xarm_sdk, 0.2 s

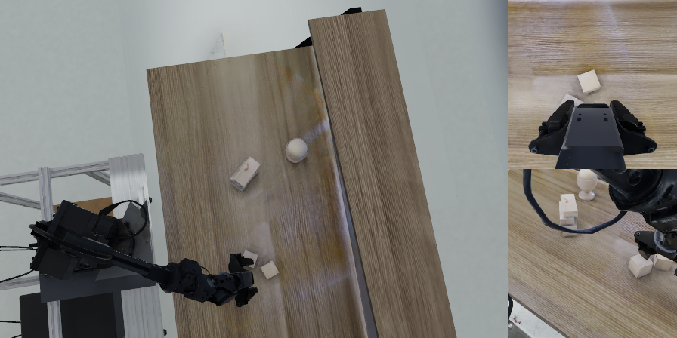R 279 -114 65, 48 0 -88, -1 -100 -1, 46. Camera 293 -71 1045, 3 18 -98, 99 -15 0
arm.set_servo_cartesian([279.2, -114.3, 65.1, -179.6, -28.4, -0.5])
arm.set_gripper_position(781)

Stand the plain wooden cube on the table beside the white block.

arm.set_servo_cartesian([275.7, -98.5, 69.3, -180.0, -26.9, -9.3])
arm.set_gripper_position(842)
